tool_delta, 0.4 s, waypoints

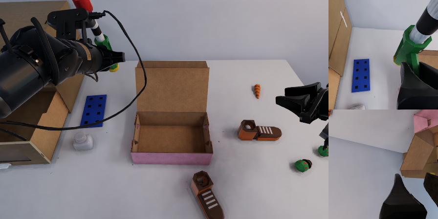R 298 354 343, -58 45 68, -76 0 -65, 37. L -157 284 411, 5 59 81, 100 -6 -1, 17. Camera 575, -1 76 65, 100 1 0

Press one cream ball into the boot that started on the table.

R500500500500500500499 L471626478458493540485
